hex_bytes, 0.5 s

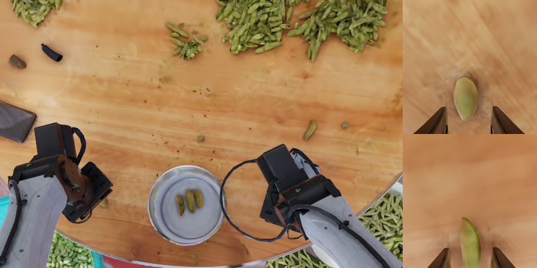R 119 819 57, 0 100 1, 95 0 -32, 29. L -269 805 90, 0 100 -1, 70 1 71, 32. Camera 836, -6 96 27, 100 6 0

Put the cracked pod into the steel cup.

7FD8017F880680F7FDC1B800800800800800800B85
